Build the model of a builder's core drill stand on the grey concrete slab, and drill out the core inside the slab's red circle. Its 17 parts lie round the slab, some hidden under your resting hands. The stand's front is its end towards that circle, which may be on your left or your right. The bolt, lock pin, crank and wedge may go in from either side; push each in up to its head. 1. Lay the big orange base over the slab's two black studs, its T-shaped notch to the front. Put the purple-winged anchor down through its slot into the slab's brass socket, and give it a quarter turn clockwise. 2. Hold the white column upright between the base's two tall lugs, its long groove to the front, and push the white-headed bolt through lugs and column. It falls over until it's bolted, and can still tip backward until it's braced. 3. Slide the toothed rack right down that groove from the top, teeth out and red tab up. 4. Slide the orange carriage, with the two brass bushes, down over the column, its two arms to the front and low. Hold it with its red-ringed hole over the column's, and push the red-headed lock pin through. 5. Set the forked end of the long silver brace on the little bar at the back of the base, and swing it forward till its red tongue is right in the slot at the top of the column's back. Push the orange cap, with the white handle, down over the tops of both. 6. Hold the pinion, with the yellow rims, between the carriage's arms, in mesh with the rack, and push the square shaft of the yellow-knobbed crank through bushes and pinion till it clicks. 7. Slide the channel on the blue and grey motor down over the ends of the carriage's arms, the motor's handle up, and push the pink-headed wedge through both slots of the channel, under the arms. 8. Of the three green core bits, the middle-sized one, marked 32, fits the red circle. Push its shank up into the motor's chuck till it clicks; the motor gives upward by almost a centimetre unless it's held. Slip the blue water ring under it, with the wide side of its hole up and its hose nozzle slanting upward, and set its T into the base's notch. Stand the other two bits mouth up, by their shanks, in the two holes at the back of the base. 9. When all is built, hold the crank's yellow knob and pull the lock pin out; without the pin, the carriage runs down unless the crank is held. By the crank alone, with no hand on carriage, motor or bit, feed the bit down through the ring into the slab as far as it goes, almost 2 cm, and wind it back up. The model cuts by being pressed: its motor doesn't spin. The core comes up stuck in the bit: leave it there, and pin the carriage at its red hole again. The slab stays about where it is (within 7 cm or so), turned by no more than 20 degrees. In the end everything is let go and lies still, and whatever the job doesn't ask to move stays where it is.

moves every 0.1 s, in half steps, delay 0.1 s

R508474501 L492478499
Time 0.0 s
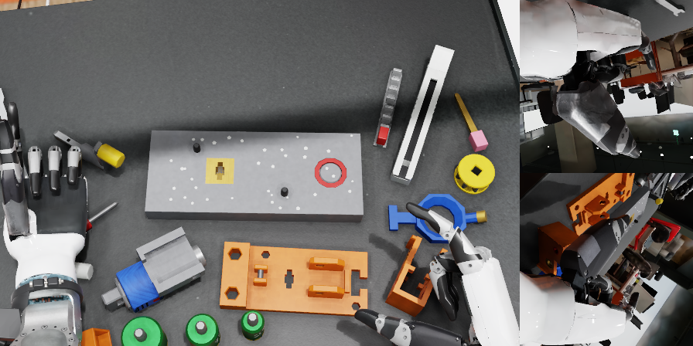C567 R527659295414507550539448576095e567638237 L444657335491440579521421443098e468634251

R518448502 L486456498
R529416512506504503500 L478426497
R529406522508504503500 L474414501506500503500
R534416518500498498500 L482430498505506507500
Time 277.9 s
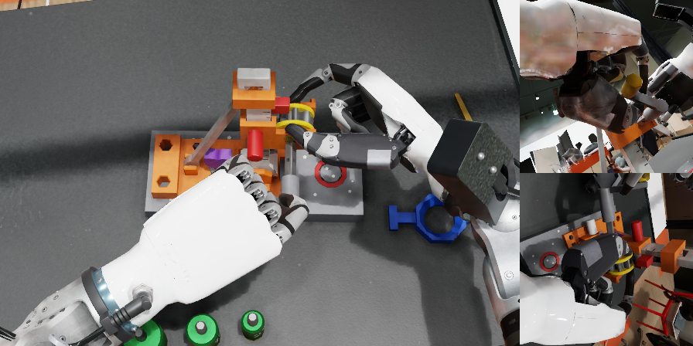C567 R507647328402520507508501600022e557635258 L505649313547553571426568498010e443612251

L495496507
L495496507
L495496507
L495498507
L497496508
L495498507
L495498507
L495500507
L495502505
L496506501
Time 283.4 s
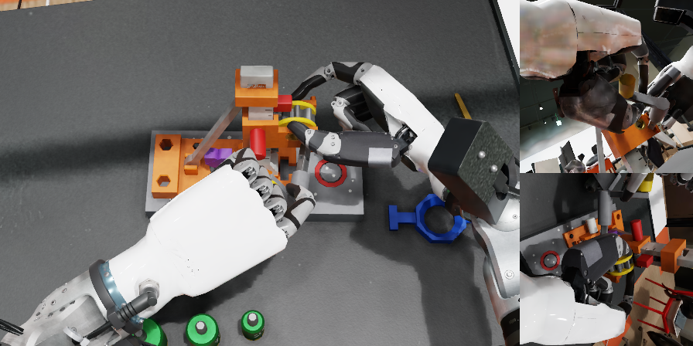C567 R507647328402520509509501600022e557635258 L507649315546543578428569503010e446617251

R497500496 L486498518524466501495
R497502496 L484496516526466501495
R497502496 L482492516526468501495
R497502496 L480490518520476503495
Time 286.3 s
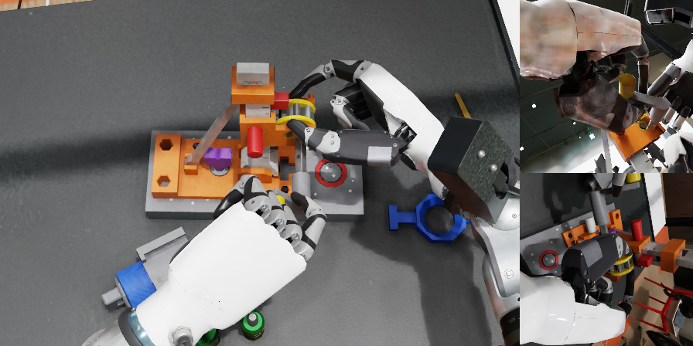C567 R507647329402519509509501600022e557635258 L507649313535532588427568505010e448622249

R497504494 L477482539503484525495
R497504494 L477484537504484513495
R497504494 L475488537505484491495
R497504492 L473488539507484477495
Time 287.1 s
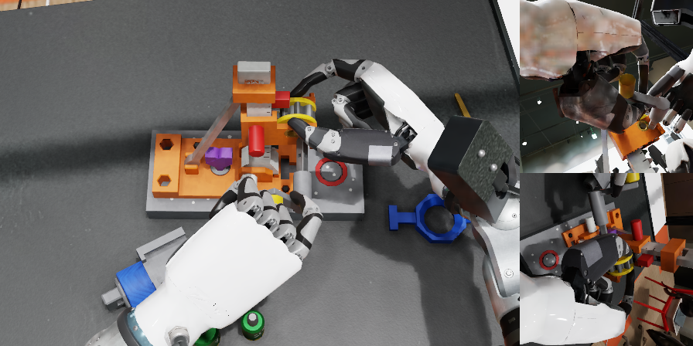C567 R507647329402519510510500599022e557635258 L507649314538530587430572505010e449624249

R495504491 L481486540502482529495
R493504489498494498490 L475488539505482511495
R493504489498494498490 L469490540505482491495
R493504489500494498490 L468488542505482491495
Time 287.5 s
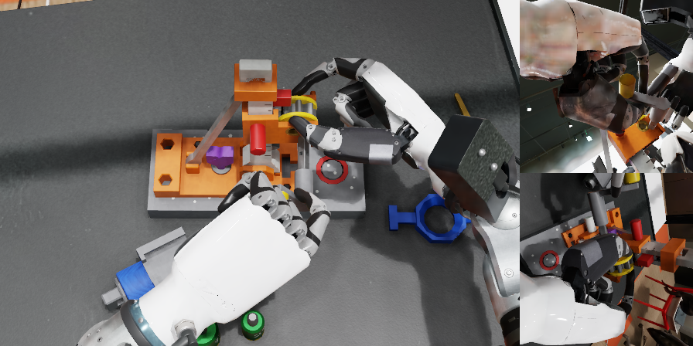C567 R507647330403520510511501599022e557635258 L508649314536532588426567506010e448622250

R493504489500494498490 L472484545502482500495
R493504489500494500490 L472484545501482506495
R493504489500494500490 L472486543501482506495
R494504487500494500490 L472486543503482506495
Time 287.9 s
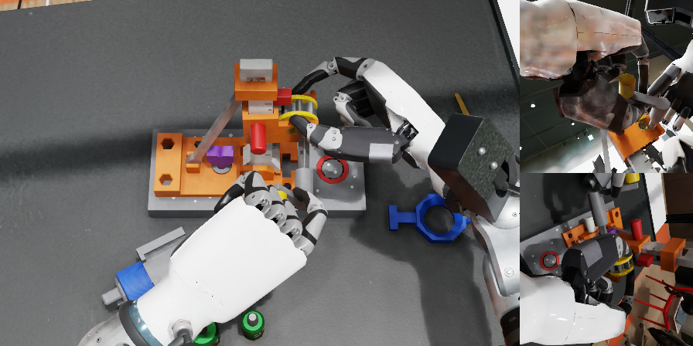C567 R507647330403520511511501599022e557635258 L508649315537532587428569506010e449623250

R494504487500494498490 L472486543503482506495
R494504487500494498490 L472486543503482506495
R492504487500492498490 L473486541503482504495
R494504487500492500490 L471486541503482504495
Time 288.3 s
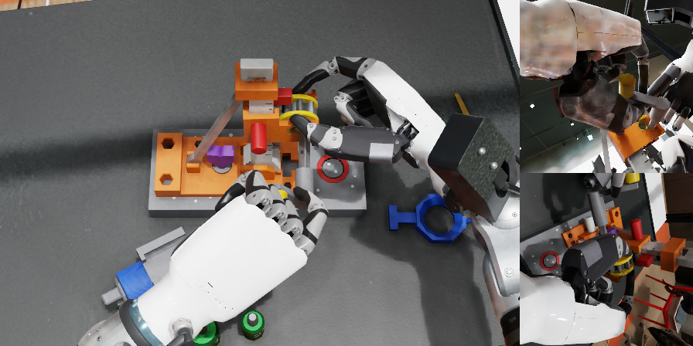C567 R508647330403520511511501599022e557635258 L508649315537532587427568506010e449623250

R494504487500494500490 L471486541503482504495
R494504487500494500490 L471486541503482504495
R492504487500494500490 L471486541503482504495
R492504487498492500490 L471486541503482504495
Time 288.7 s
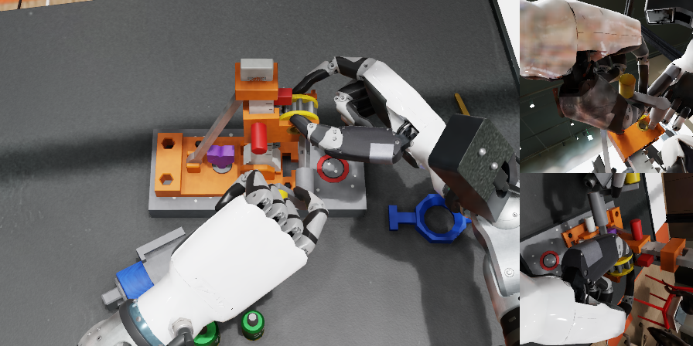C567 R508647330403520511511500599022e557635258 L508649315537532587427568506010e449623250

R492504487498494500490 L471486541503482504495
R492504487498494500490 L471486541503482504495
R492504487500494500490 L471486541503482504495
R492504487500492500490 L471486541503482504495
R492504487500492500490 L500500500500500500495
R492504487500492500490
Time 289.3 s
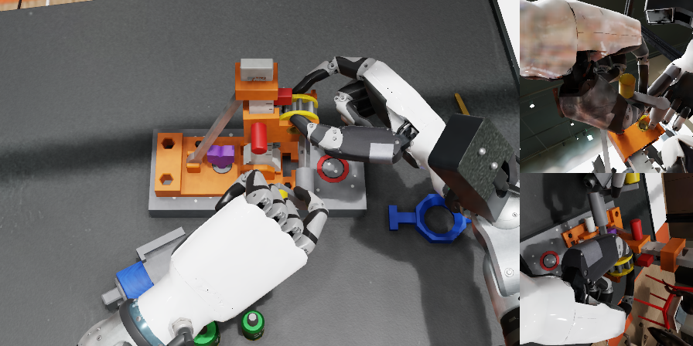C567 R508647330403520511511500599022e557635258 L508649315537532587427569506010e449623250

R494504487498494500490 L495502495
R493504489 L492504497
R493504491 L492502501
R495504493 L494502503
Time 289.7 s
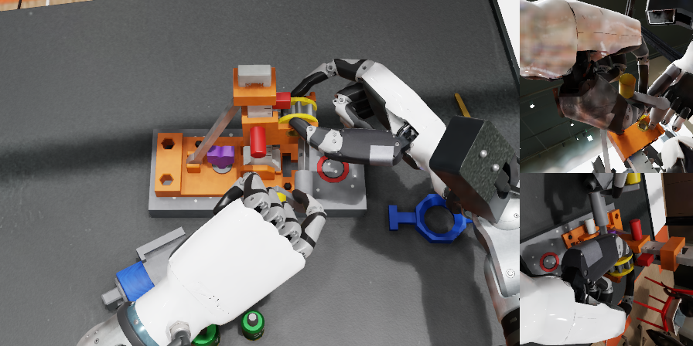C567 R507647329402520509510500600022e557635258 L508649314538532587428569506010e448623249

R495504493 L494504503
R495504493 L494502501500494502495
R495504493 L492498499501492504495
R495504493 L492494497501488504495
R495506493 L493494495503488504495
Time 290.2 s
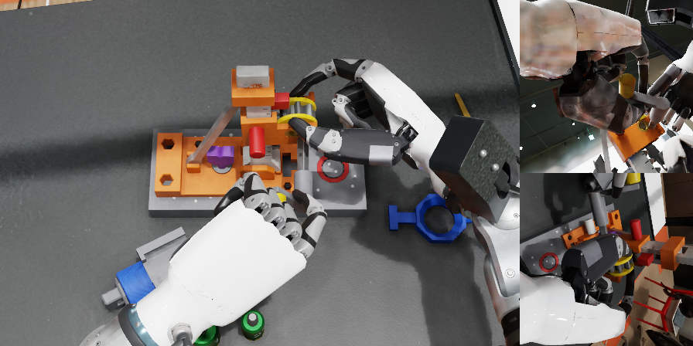C567 R507646329402520509509500600022e557635258 L508649314535532588427568504010e448623249

R497506494 L490496497502490502495
R497506496 L490496499504496502495
R497504496 L494504499
R497504496 L496510499
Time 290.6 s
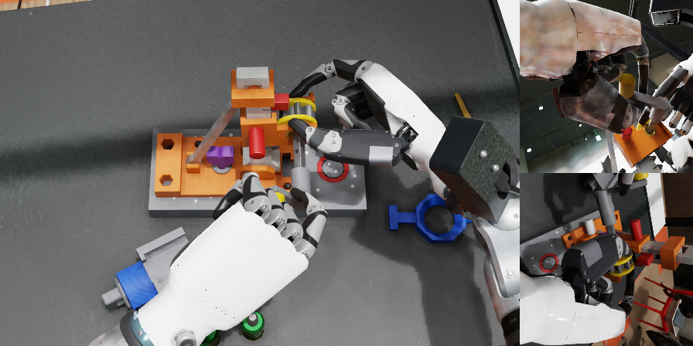C567 R507647328402519508509501600022e557635258 L506647314531530590427568503010e448623249

R498504498 L503508494
R498504498 L503508494
R498504498 L503508494
R498504498 L503506494
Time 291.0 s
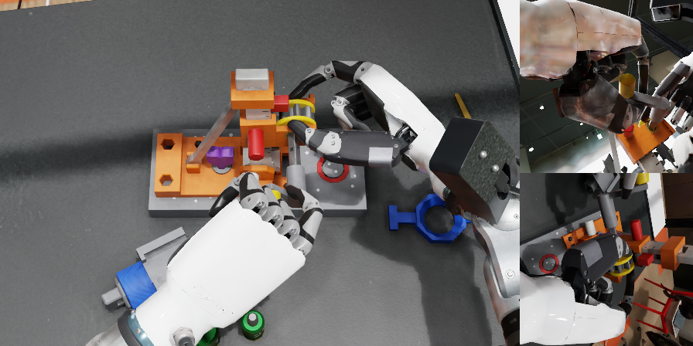C567 R507647328402519508509501600022e557635258 L506647314531530590426568503010e448623249

R498504498 L501506494
L501506494
L501506494
L501506496
L501506496
L501504496
L500504498
L500504498
hold
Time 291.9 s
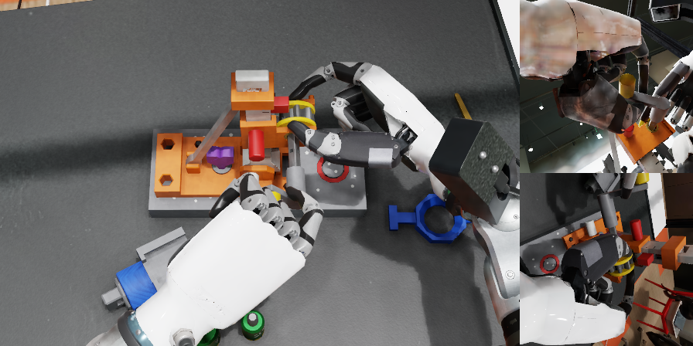C567 R507647328402520508508501600022e557635257 L506647314531530590426567503010e448623249

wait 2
R502498502504504501490
R503494504506510501490
R505494505506510499490
R505494507504506499490
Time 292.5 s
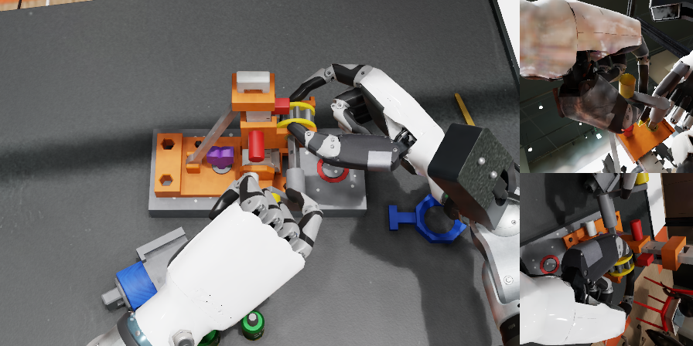C567 R507647328402519511511500599022e557635256 L506648314531531590426567503010e448623249

R503494506
R505494507
R503494506
R505494507
R505494507
R503494506
R503494506
R503494506
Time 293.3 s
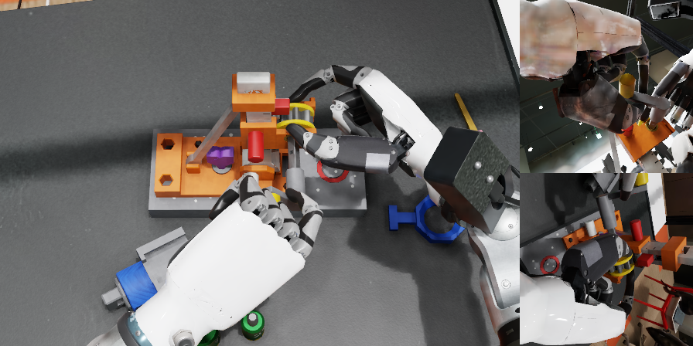C567 R507647328403520511511499599022e557636256 L506648314531531590426567502010e448623249

R503496504
R503496504
R501496504
R501496504
R502496502
R502496502
R502496502
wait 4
R502498500502504502490
R502498500502506502490
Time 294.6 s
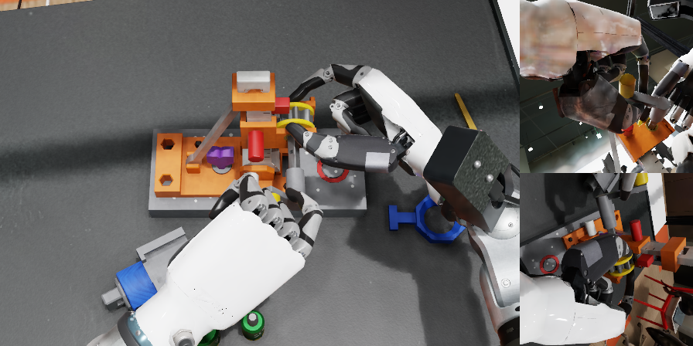C567 R507647328403520511511499599022e557636256 L506648314531531590426567502010e448623249

R502498500502506502490
hold
hold
hold
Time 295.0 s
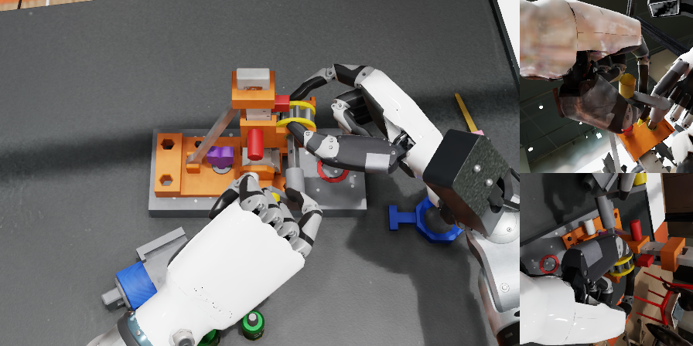C567 R507647328403519513513499599022e557636255 L506648314531531590426567502010e448623249

hold
hold
hold
L498500498
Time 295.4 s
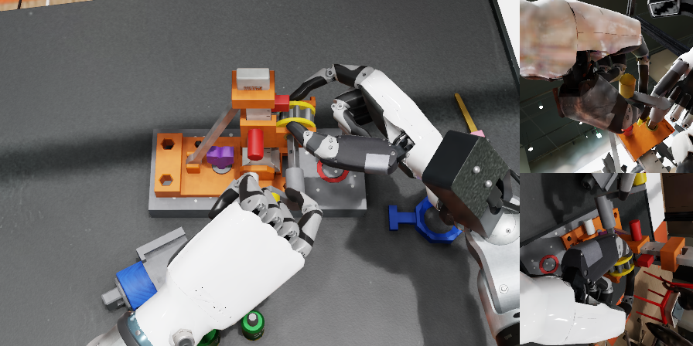C567 R507647328403519514514498599022e556636255 L506648314531531590426567502010e448623248

L495502495502504500495
L493504493504506502495
L493504493504506502495
L494504497
L496502503
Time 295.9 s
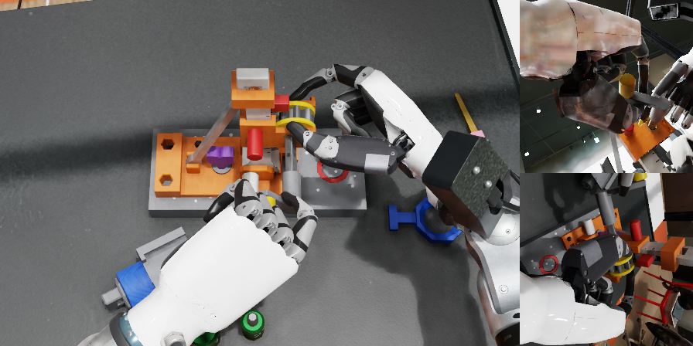C567 R507647328403519514514498599022e556636255 L505648313533529590425566506010e447623248

L497502506
L499500508
L501498510
L498498512
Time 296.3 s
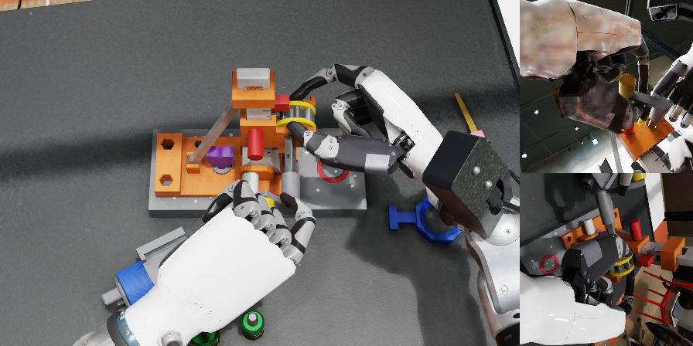C567 R507647328403519514514498599022e556636255 L505648313534530589425566507010e447623248

L498498512
L497500512
L498496512500498514495
L498494512501498526495
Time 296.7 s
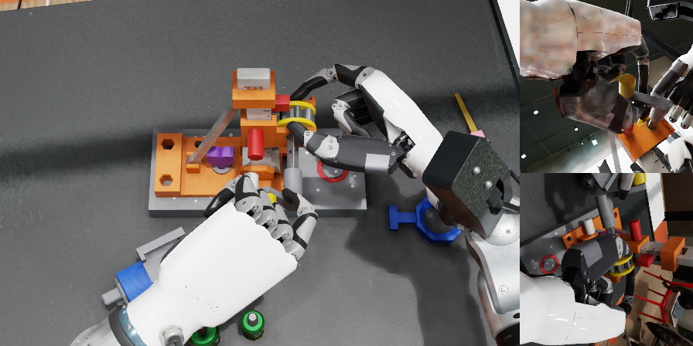C567 R507647328403519514514498599022e556636255 L506648315534530589425566507010e448622249

L497500506500498512495
L494506503500498488495
L491506505500498468495
L493504507501498464495
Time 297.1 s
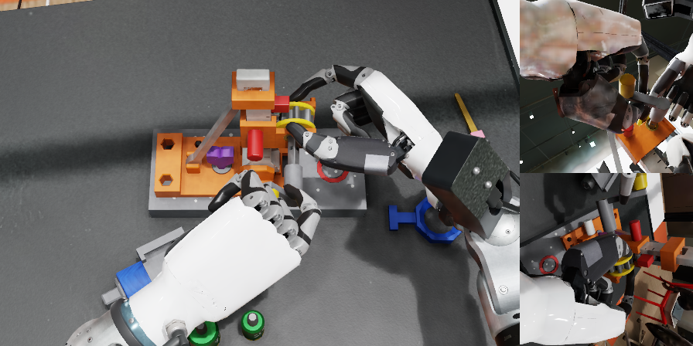C567 R507647328403519513513498599022e556636255 L506648315535529589426567507010e448622250

L495502507500498486495
L497500508500498512495
L499500506500498528495
L500504502500498532495
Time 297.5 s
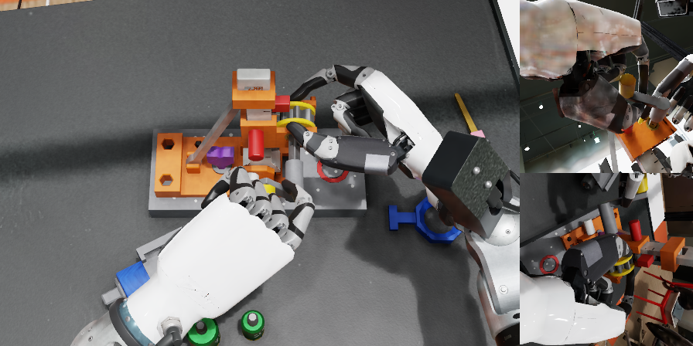C567 R507647328403519514514499599022e556636255 L506648316535529589427568507010e449624249

L494506501499498510495
L490508501500498486495
L491506505500498486495
L495502509498498500495
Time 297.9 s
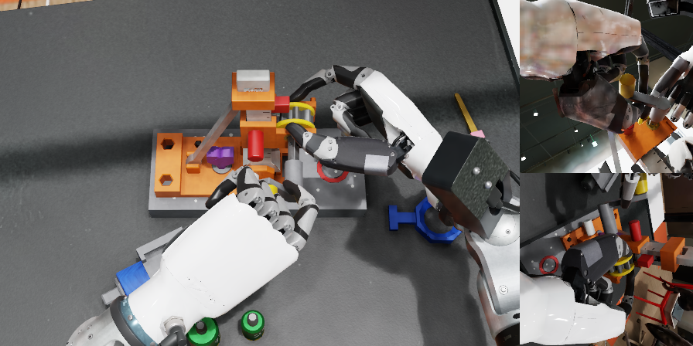C567 R507647328403519513513499599022e556636255 L505648316535528589427568508010e448623250

L495502507497498506495
L495502505
L496504503
L496504503
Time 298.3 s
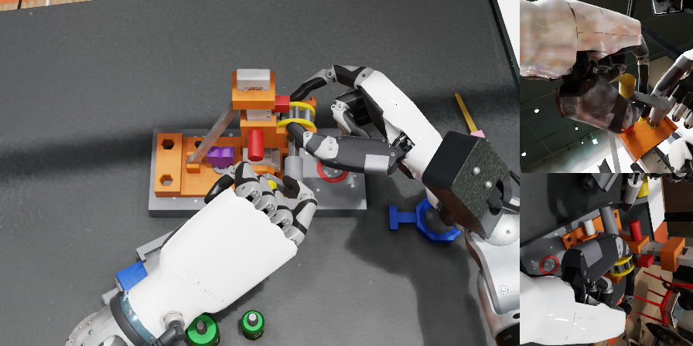C567 R507647328403519514513499599022e556636255 L506648317535529589426567507010e449623250

L494504503
L494504503
L494504503
L496504501
L496504501
L496502501
hold
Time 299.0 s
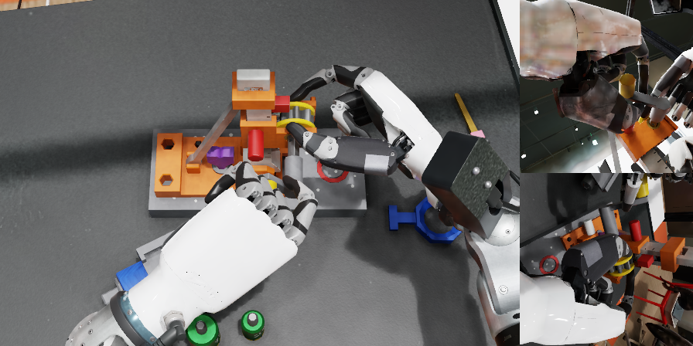C567 R507647328403519513513499599022e556636255 L506648317535529589426567507010e449623251

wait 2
L497502508
L498502516
L497502520
L497500524
R496498498 L495500520
R496498498502496500514 L495498522498494498495
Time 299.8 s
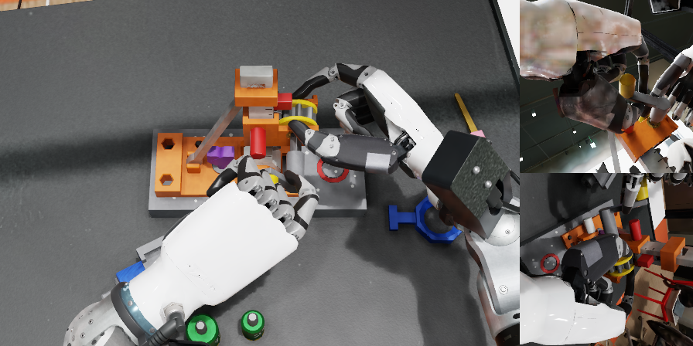C567 R507647329403519515515499599022e556636255 L506648319536528589426566509010e450623252

R496498498 L495498524498494498495
R498498498 L495498524498494498495
R500502500498500502491 L493494521500494498495
R504512501494504499491 L489494521500492498495
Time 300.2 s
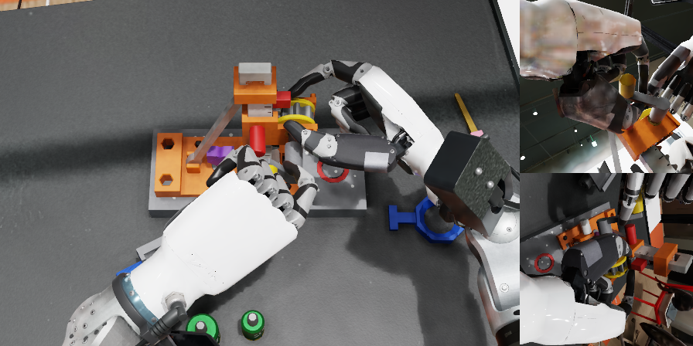C567 R506645328402517512512495599025e556636255 L506648321535528589426566508010e451623253

R504512501494504499500 L490494519500492498495
R502510500 L490494519500492498495
R502510498 L490494517500492498495
R502508498 L490494517500492498495
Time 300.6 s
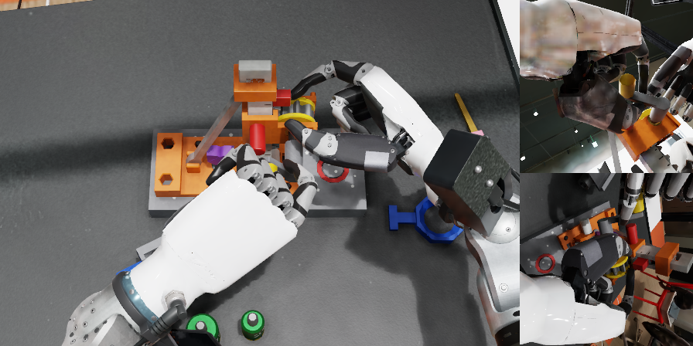C567 R507646328402517513513497599022e556636255 L506648321535528589426567508010e451623253

R502508498 L490494517498492498495
R500508498 L490494517500492498495
R502506498 L490496517498492500495
R502506498 L490496517500492500495
R502506498 L490496515500492500495
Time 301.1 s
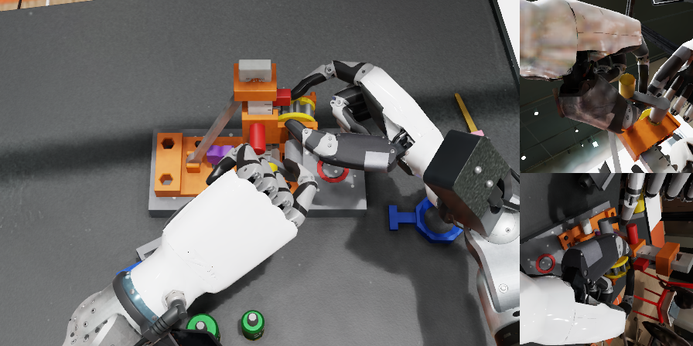C567 R507646328402517514513497599022e556636255 L506648321535528589426567508010e451623253

R502506498 L490494517500492500495
R500506498 L490494517500492500495
R500504500 L490496515500492500495
R502504500 L490496515500492500495
R500504500 L490496515500492500495
L490496515500492500495
L490496515500494500495
L490496515500494500495
L493496509496494499495
L495496505494494501495
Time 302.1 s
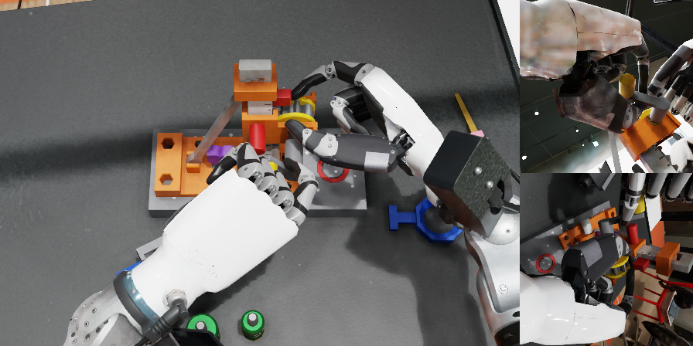C567 R507646328402517514513497599022e556636255 L506648321535528589426567508010e451623253

L496496503494494501495
L498498500496496501495
L501500494496498503495
L499500496
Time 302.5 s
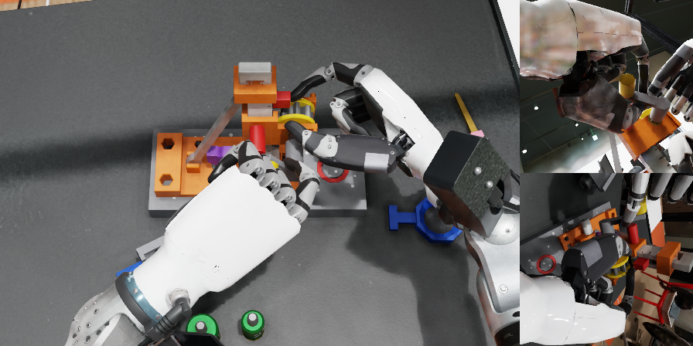C567 R506646328402517513513498599022e556636255 L506648321533532589425566504010e450622253

hold
hold
hold
hold
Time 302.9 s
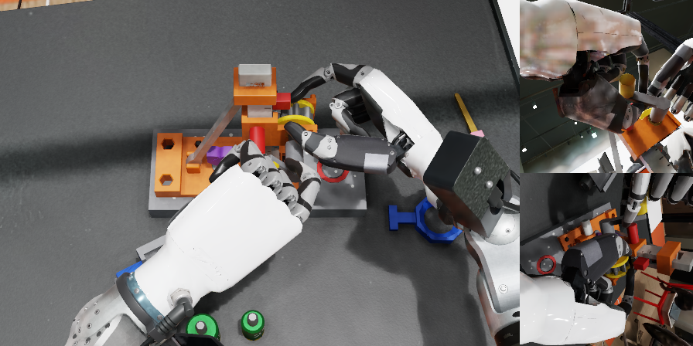C567 R506646328402517513513498599021e556636255 L506648321532533589425566503010e450621253

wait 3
L498502502
L497502506
L497502510
L499502510
L498500512
L498500514
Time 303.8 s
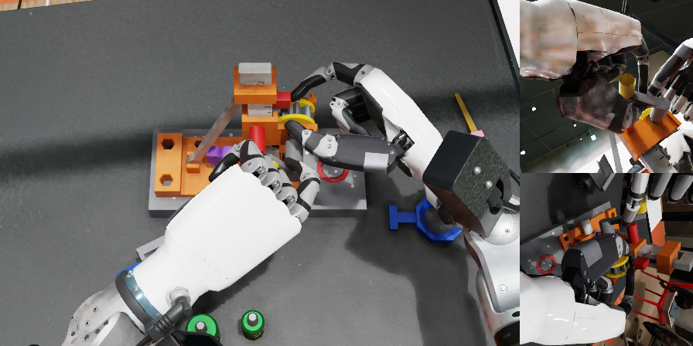C567 R507646328403517514514498599021e556636255 L506648321533532589424565505010e450621253

L498500518
L497500520
L498500518
L498500516498494500495
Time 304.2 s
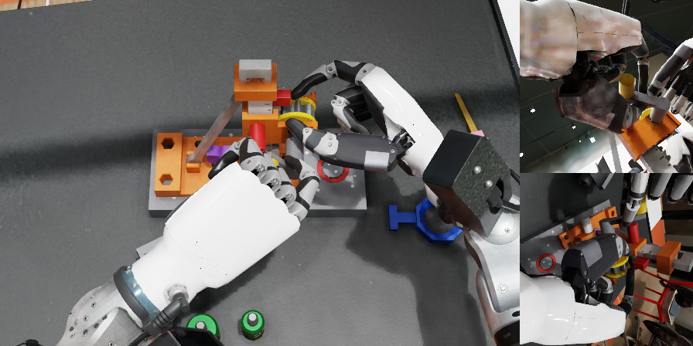C567 R507646329403517515514497599021e556636255 L506648322534531588425565506010e450621253

L498500516496494499495
L498500516496494499495
L498500514496494499495
L498500514496494499495
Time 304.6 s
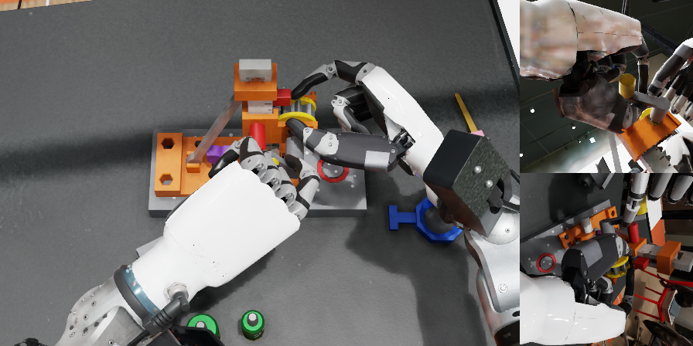C567 R507646329403517514514497599021e556636255 L506648322534532589424565506010e450621253

L498500514498494500495
L498500512498494500495
L497500512
L497500510
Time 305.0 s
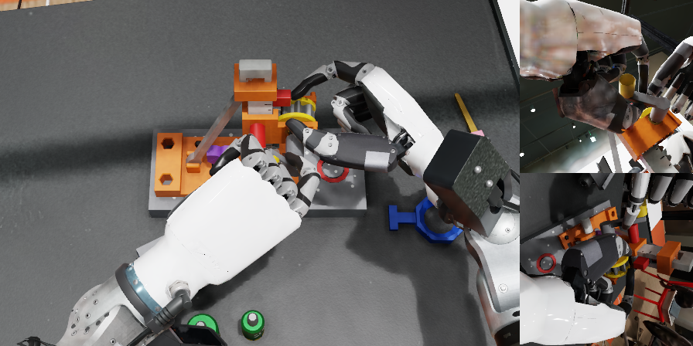C567 R507646328403517514514497599021e556636255 L506648322533532589424565505010e450621254

L497500510
L499500510
L497500510
L497500510
L497500510
L497500510
L497500510
L497502510
L491498511
L484496512502496500495
L482496512
L484494514
L486494516498492500495
L488494517498490500495
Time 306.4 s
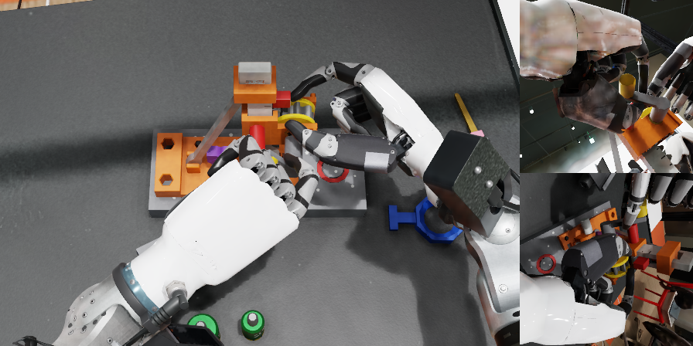C567 R507646328402517514513497599021e556636255 L506648322534532588424565506010e450621254

L490494517498488500495
L490494517500488500495
L488496517504488501495
L488496515506490501495
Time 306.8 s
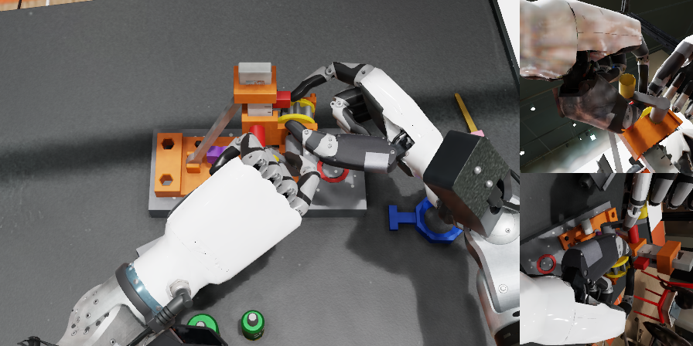C567 R507646328402517514513498599021e556636255 L506648323532533589424565504010e450621254

L486496516506494501495
L486496516504496501495
L486496516504498501495
L486494518500496500495
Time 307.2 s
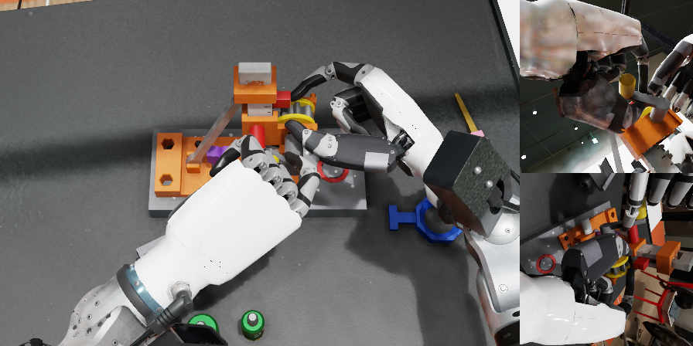C567 R507646328402517514513497599021e556636255 L506648323533530589424565506010e451622254

L486494518498496500495
L487494521496494499495
L487492521494492499495
L488494519498490500495
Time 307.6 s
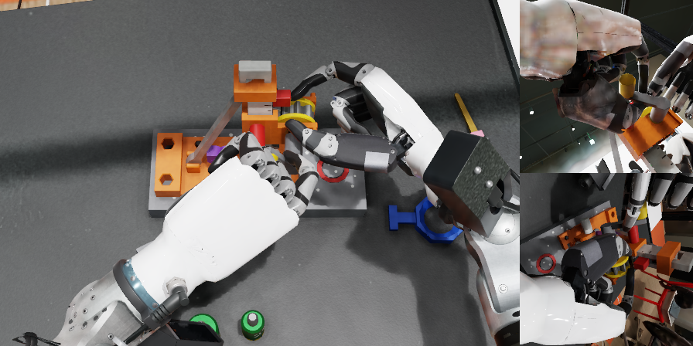C567 R507646328403517514514497599021e556636255 L506648323534532588424565506010e451621254

L488496517500490500495
L488496517502490500495
L488496515502492500495
L488496515502492500495
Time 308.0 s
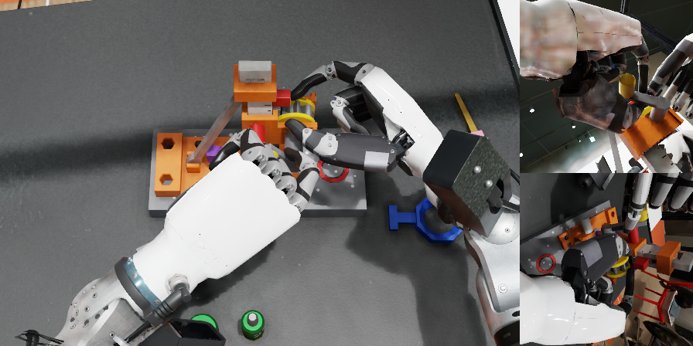C567 R507646328403517514514498599021e556636255 L506648324533532589424565505010e451621254

L488496513502492500495
L488496513502492500495
L489496511502494500495
L488496513502494500495
L488496513502494500495
L488496513502494500495
L488496513502492500495
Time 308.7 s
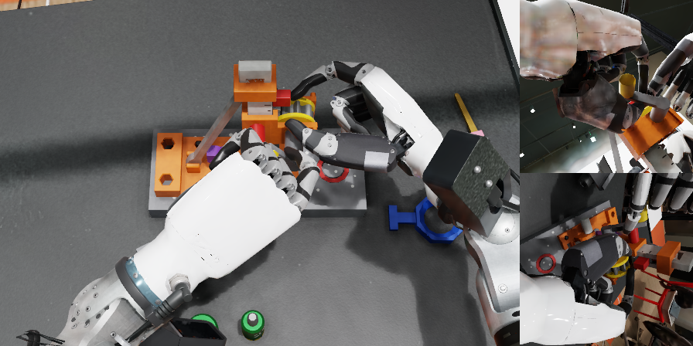C567 R507646328403517514514497599021e556636255 L506648324533532589424565505010e451621254

L489496511502492500495
L489496511502492500495
L489496511500494500495
L488496513502494500495
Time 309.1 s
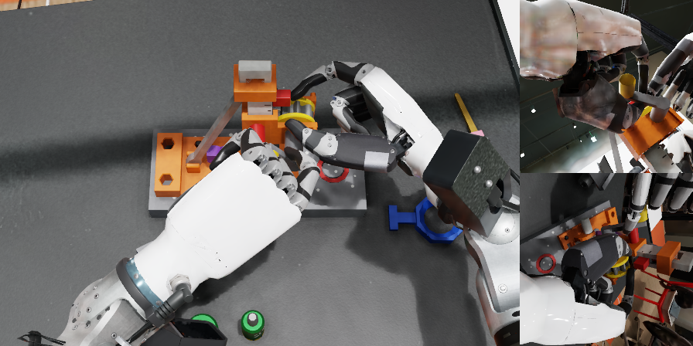C567 R507646328403517514514497599021e556636255 L506648324533532589424565505010e451621254

L488496513500494500495
R502500500500500500517 L491498509500496500514
R502498502500500500517 L493500505500496500513
R503490504500500500509 L497504496500498500509
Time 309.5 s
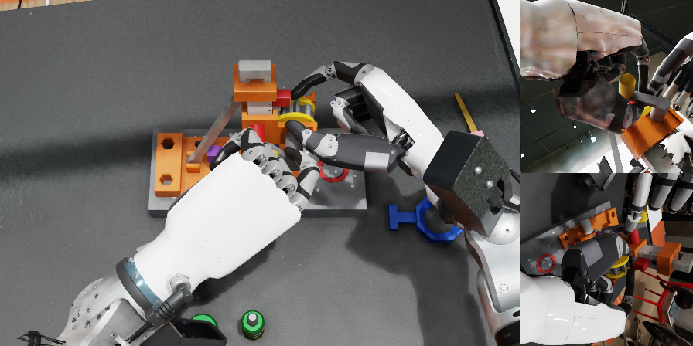C567 R507646328402518513512497599028e556636255 L506648324532532589424565504012e451621254

R505482509 L504506486
R509476511 L505508480
R510468513 L507510477
R512462518504504502500 L509508475
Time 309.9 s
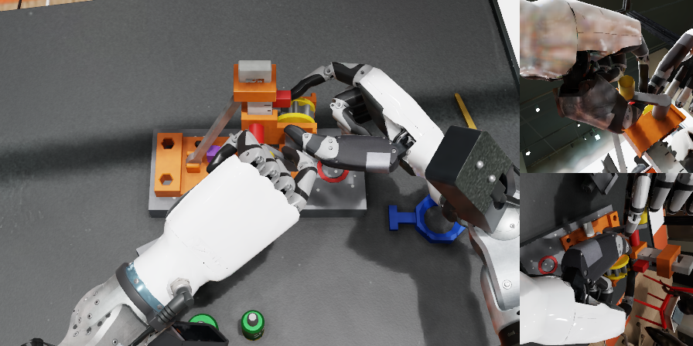C567 R507646328403520511511500599029e557636255 L505648323529532590424564502013e451622253

R512456518505504505500 L509506473
R506448515509502505500 L514502470498506500500
R500444512511500507500 L516500468500508498500
R500446512511500507500 L518500468500508498500
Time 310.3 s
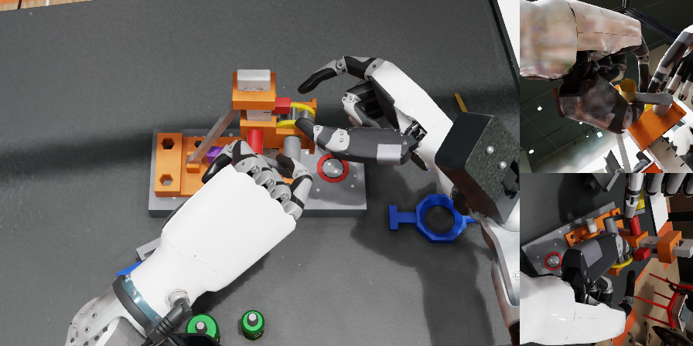C567 R509644329403522512513502599029e558636255 L503649321527533590423564500013e449622252

R498452512511500507500 L520498466500510498500
R497456512511500505500 L523498463500510498500
R495458511511500505500 L525498461501512496500
R495458509511500505500 L527498465501512496500
